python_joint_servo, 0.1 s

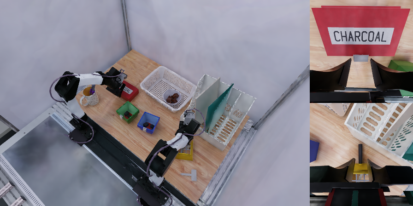R joints 0 92 49 -8 -21 -24, 375 -256 67, 59 36 -72, 52 -85 0, 39. L joints -1 90 54 -28 -2 -3, 327 303 54, 42 3 -91, 5 -100 0, 60. Camera -169 -454 1235, 43 35 -84, 63 -78 0
right.servo_j([-0.002, 1.598, 0.864, -0.144, -0.367, -0.415])
right.gripper.move(0.039)
left.servo_j([-0.016, 1.577, 0.936, -0.481, -0.029, -0.060])
left.gripper.move(0.060)

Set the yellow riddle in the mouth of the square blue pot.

right.servo_j([0.010, 1.670, 0.837, -0.048, -0.358, -0.406])
right.gripper.move(0.038)
